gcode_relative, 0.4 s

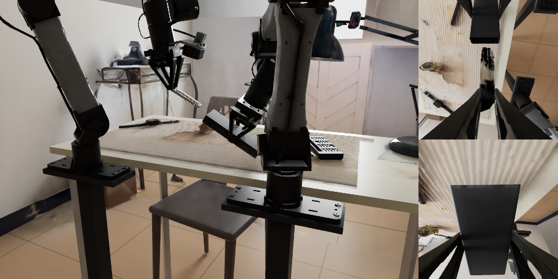R 200 -70 73, 0 47 -88, -99 -10 -6, 71. L 169 94 192, 9 -14 -99, -99 -11 -8, 25. Camera -556 -332 279, 88 39 -27, 41 -91 0

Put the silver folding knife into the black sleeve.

T1 G91 G1 X0.0 Y0.0 Z0.0 A0.0 B0.0 C0.0 S30.1
T2 G91 G1 X1.4 Y-7.5 Z-7.2 A0.0 B0.3 C-0.6 S0.0
